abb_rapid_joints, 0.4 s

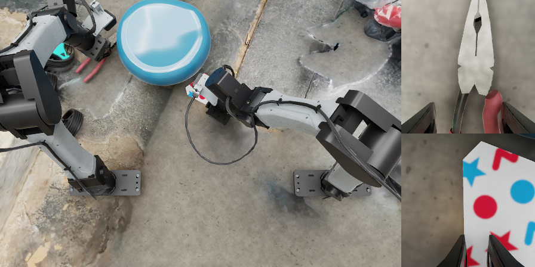R joints 53 104 49 -5 -4 -6, 229 13 19, 26 44 -86, 87 -50 0, 20. L joints 8 114 74 -38 8 44, 401 343 28, 22 -11 -97, -59 -81 -4, 53. Camera 2 6 872, 16 4 -99, 0 -100 -4
T_ROB_R: MoveAbsJ [52.9,103.5,48.6,-4.5,-3.6,-6.2], vmax, fine, tool0;
T_ROB_R: g_MoveTo 19.7;
T_ROB_L: MoveAbsJ [8.1,113.7,73.8,-38.4,8.2,43.6], vmax, fine, tool0;
T_ROB_L: g_MoveTo 52.7;

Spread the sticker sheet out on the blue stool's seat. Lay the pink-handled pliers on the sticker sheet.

T_ROB_R: MoveAbsJ [53.2,105.6,48.5,-4.1,-3.7,-6.3], vmax, fine, tool0;
T_ROB_R: g_MoveTo 0.0;
T_ROB_L: MoveAbsJ [8.3,115.6,72.1,-37.8,9.4,43.6], vmax, fine, tool0;
T_ROB_L: g_MoveTo 22.2;
